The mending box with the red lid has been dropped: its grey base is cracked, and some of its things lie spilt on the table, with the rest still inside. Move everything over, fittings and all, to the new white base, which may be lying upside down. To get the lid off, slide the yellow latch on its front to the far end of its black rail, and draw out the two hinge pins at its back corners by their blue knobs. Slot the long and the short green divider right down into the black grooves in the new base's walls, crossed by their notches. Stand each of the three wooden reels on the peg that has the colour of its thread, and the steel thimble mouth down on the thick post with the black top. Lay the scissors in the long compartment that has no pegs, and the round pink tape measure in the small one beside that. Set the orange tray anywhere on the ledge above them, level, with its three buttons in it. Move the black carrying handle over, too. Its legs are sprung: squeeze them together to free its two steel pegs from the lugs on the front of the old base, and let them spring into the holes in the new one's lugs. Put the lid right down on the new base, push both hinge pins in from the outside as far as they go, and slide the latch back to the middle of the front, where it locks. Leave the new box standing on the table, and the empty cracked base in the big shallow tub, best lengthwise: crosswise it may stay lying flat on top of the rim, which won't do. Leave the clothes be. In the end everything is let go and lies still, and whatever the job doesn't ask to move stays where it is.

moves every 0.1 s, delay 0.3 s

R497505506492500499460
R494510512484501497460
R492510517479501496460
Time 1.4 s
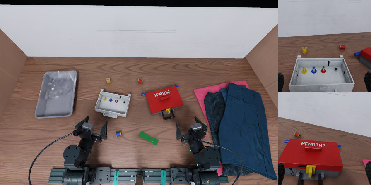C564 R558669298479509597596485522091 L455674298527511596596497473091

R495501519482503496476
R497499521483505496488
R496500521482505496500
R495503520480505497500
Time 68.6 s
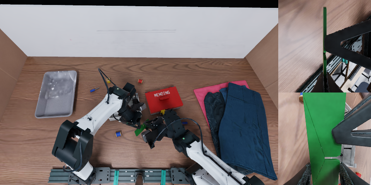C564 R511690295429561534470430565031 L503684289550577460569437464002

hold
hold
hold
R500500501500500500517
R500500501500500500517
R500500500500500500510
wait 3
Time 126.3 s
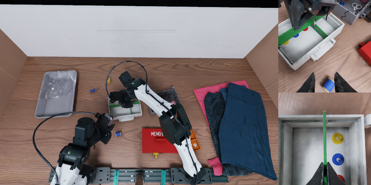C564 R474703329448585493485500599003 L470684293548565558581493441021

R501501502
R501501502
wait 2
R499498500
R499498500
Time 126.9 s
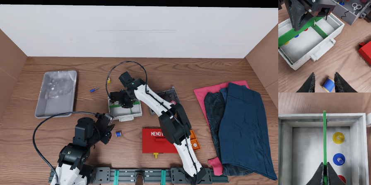C564 R475704329448585492485500599003 L470684293548565558581493441021

R499498500
R499498501
R500498502
R501498503
R500498502
R501498502
R501498502
R501498502
R501498502
R501498502
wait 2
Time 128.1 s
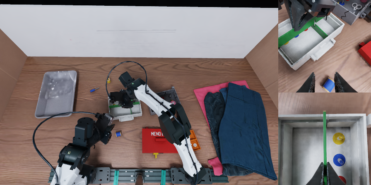C564 R474704329448585492485500599003 L470684293548565558581493441021

hold
hold
hold
R500503500
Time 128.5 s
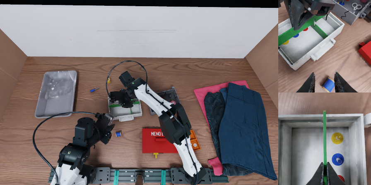C564 R475704329448585492486500599003 L470684293548565558581493441021

R500504500
R500506500
R500508500499500499498
R500510500
R500512500
R500511500
R500513500
R501516498
R502519498
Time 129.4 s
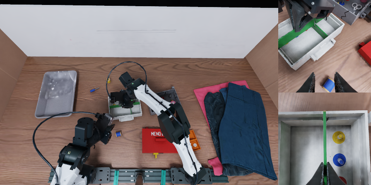C564 R474706330448585491486501599003 L470684293548565558581493441021

R503520497
R504520496
R504518496
R504516496
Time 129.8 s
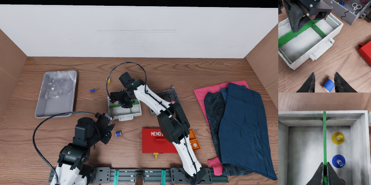C564 R474708330447585492486500599003 L470684293548565558581493441021

R504514496
R504512496
R503510497
R503510497
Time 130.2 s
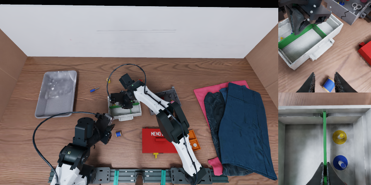C564 R474710330447585492486500599003 L470684293548565558581493441021

R503510497
R503508497
R503505497
R502504498
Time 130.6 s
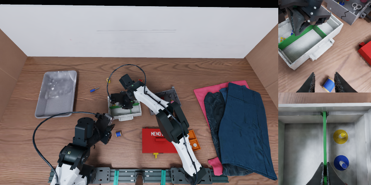C564 R474711330447585492486501599003 L470684293548565558581493441021

R502503499
R501502499
R501502499
R501502499
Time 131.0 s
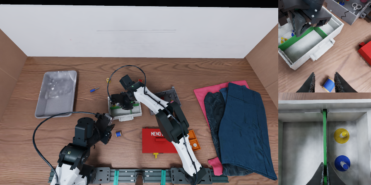C564 R474712330448585492486501599003 L470684293548565558581493441021

R501502499
R501502499
R501502499
R501502499
R501502499
R501502499
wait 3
R501501499499500500519
R501501499499500500519
R500499501500500500513
R497493504
R496491504
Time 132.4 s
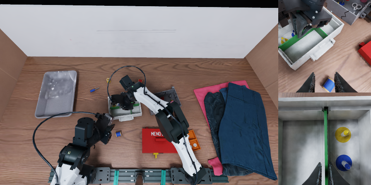C564 R475714329449586491486502599014 L470684293548565558581493441021

R496491504
R496484506502500503500
R496478507504500504500
R497473508505500505500
R498469508505500505500
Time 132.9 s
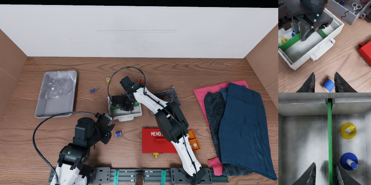C564 R476715328450586490486503599020 L470684293548565558581493441021

R499463508506499506500
R499457508507499506500
R505437506507496504500
R513421502507493501500
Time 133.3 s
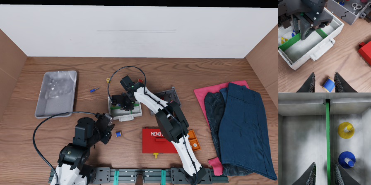C564 R476714329450586490486504599020 L470684293548565558581493441021

R527419507511490501500
R540426512514488502500
R547449512514489501500
R546468511513490501500
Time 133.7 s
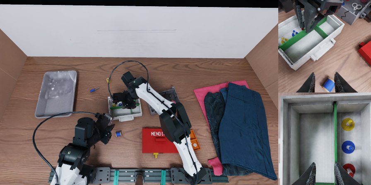C564 R482700327454588486482506598021 L470684293548565558581493441021

R544481504510490499500
R531487498507491499500
R532488498507491499500
R536487498507492499500
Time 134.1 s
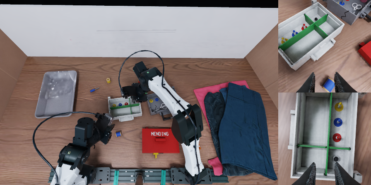C564 R495690331455589490477499597021 L470684293548565558581493441021

R543486498507492499500
R533485500507493499500
R533488499507492499500
R536491498507492498500
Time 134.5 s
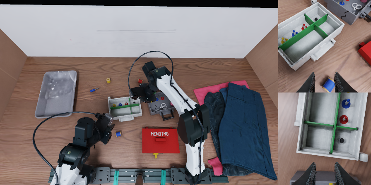C564 R507690330458590489471498596021 L470684293548565558581493441021

R542493496506491498500
R534491498506493498500
R529500498507492498500
R527510496507490497500
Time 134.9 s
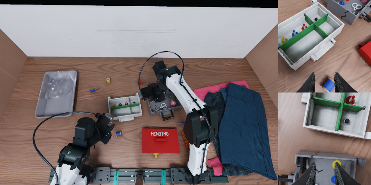C564 R519690330460591489466496594021 L470684293548565558581493441021

R527517496507490497500
R523511499507492497500
R514509500506493498500
R505508500506494499500
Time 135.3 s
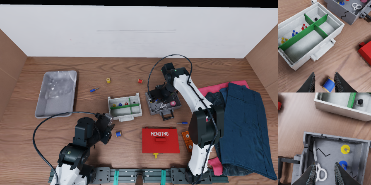C564 R529694329463592488461496592021 L470684293548565558581493441021

R502510499504495499500
R502509498503496499500
R501508499503497499500
R501509498502497499500
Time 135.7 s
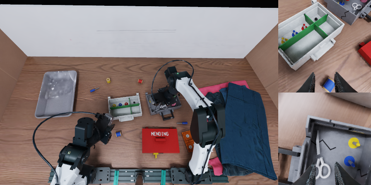C564 R533701328466593489456495590021 L470684293548565558581493441021

R501509498501497498500
R501509499501497499500
R501511499
R500513497499498499500
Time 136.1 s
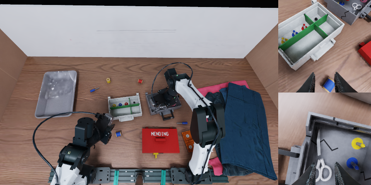C564 R534703328467594490454494589021 L470684293548565558581493441021

R500512496
R500509497
R501506498
R501505498
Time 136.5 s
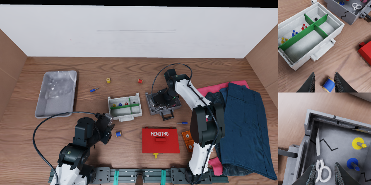C564 R534706328467594489454494588021 L470684293548565558581493441021

R500505498
R500505498
R501504499
R501503499
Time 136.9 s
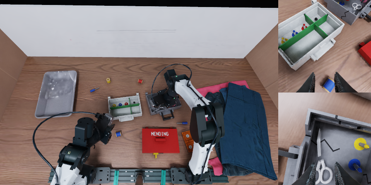C564 R534706328467594489453494588021 L470684293548565558581493441021

R500502499
hold
hold
hold
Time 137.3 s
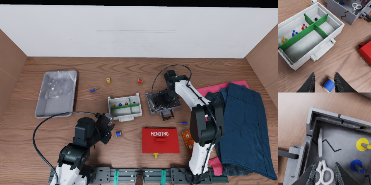C564 R534707328468594489453494588021 L470684293548565558581493441021

R501503500
R502506500499500500500
R503507499498501499500
R502505499
R501502500
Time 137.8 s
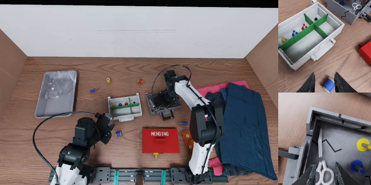C564 R534708328468594489452494588021 L470684293548565558581493441021

hold
hold
R499503500
R499506499498500500500
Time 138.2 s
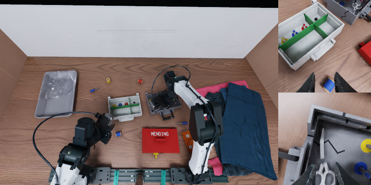C564 R534709328469594488452496588021 L470684293548565558581493441021

R498509498
R498509498
R497509499498501499500
R497510499
R496510499497501499500
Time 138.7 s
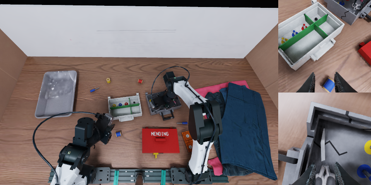C564 R534712327469594486452497588021 L470684293548565558581493441021

R496509498
R495508499
R496504499
R496505498498501500500
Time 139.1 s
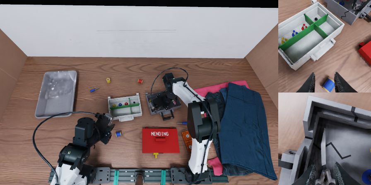C564 R534716327469594484452499588021 L470684293548565558581493441021

R496506498
R496506498
R496504498
R496503497
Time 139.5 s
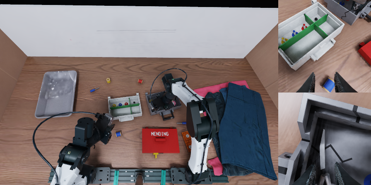C564 R534717327470594484452499588021 L470684293548565558581493441021

R496503497
R496503497
R496503497
R496503497
R496503497
R496503497
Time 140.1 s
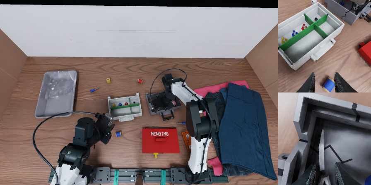C564 R534717327470594484453500588021 L470684293548565558581493441021

R496503497
R496503498
R497503498
R497503498
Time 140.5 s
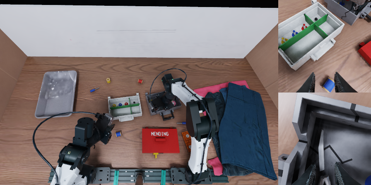C564 R534717327470594484453500588021 L470684293548565558581493441021

R497503498
R497503498
R497503498
R497503498
R498503498498499500479
R498503498498499500479
R499503499499500500494
R499503500499500500495
R499503499499500500495
R498497502501500500495
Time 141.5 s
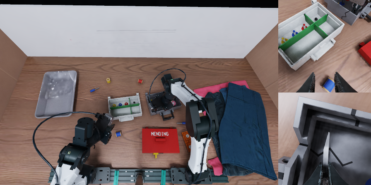C564 R533717327470594483453501588006 L470684293548565558581493441021

R498490505503500501495
R497484506504500501495
R497478507505500501495
R497472508506500501495
R499466510508500502495
R500460512509501502495
R500454514510501502495
R500450515511501503495
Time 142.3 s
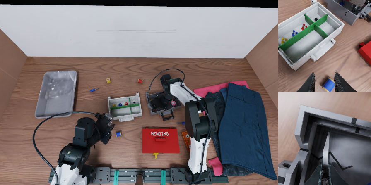C564 R532717326470594482452501588006 L470684293548565558581493441021

R500450515512501503495
R500451514512501503495
R500452513511501503495
R494451505507502502495
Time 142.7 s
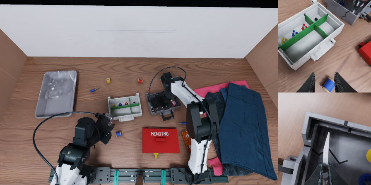C564 R532712327470594484452500588006 L470684293548565558581493441021

R487450497503503501495
R473455498504506502495
R463461502506509503495
R461465503506510503495
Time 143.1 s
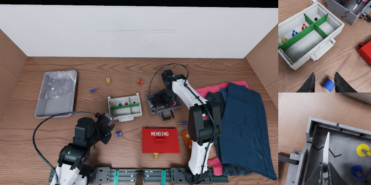C564 R531706326470594484452499588006 L470684293548565558581493441021

R460468504506511504495
R458470506507512504495
R459473505506511505495
R458474505505511504495
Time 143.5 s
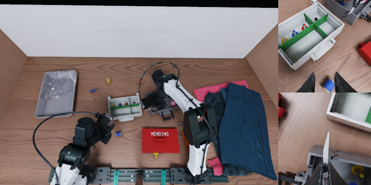C564 R520702323471594483456502590006 L470684293548565558581493441021

R458477505504511504495
R458481505503511504495
R459486504502511503495
R459487504502511503495
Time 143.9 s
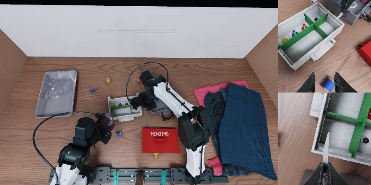C564 R504698322468594489463498593006 L470684293548565558581493441021

R459486505503511503495
R459489505503512503495
R461492506503512503495
R465494506502512502495
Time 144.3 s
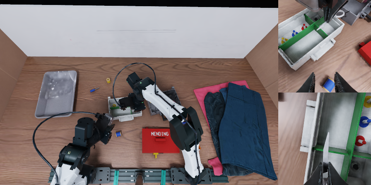C564 R489699321467594490469499595006 L470684293548565558581493441021

R476492507502510502495
R485495509503509502495
R492497511503507502495
R494500511503506502495
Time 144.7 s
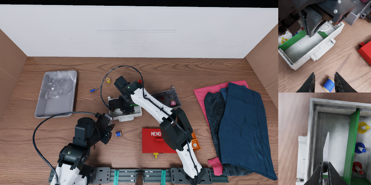C564 R478702319466594492476500597006 L470684293548565558581493441021

R496502508502505501495
R497501506502504501495
R499500504501503500495
R500500504
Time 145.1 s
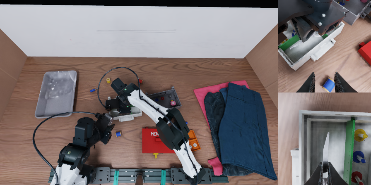C564 R474705321465593495481499598006 L470684293548565558581493441021

R500500505
R499499505502502501495
R499498505502502501495
R500496504
